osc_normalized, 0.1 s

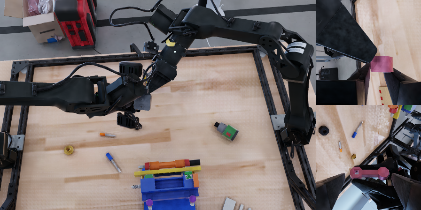R 125 -11 206, -59 62 -52, -66 1 75, 73. L 126 11 186, 52 -51 -69, -73 14 -66, 19. Camera -271 -10 904, 44 -3 -90, -8 -100 -1

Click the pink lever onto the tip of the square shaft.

[-0.053, -0.096, 0.009, -0.033, 0.024, 0.046, -0.85, 0.000, 0.000, 0.000, 0.000, 0.000, 0.000, 1.00]
